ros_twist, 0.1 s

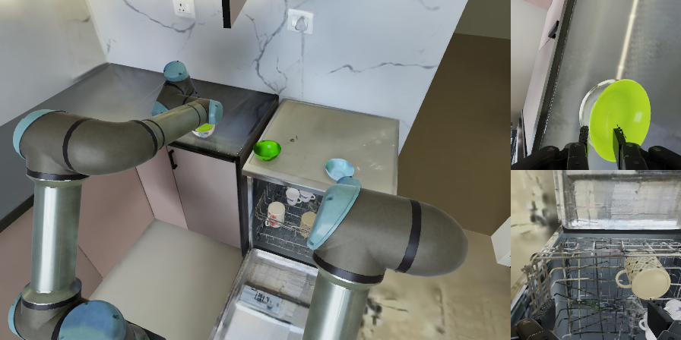R 678 -147 -719, 37 0 -93, 0 100 0, 88. L 805 500 -510, 42 10 -90, 87 22 43, 27. Camera -83 -106 199, 68 26 -69, 36 -93 0

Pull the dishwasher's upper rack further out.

right_twist: {linear: {x: -0.009, y: 0.034, z: -0.050}, angular: {x: 0.00, y: 0.00, z: 0.00}}
right_gripper: {position: 0.088}
left_twist: {linear: {x: 0.000, y: 0.000, z: 0.000}, angular: {x: 0.00, y: 0.00, z: 0.00}}
left_gripper: {position: 0.026}
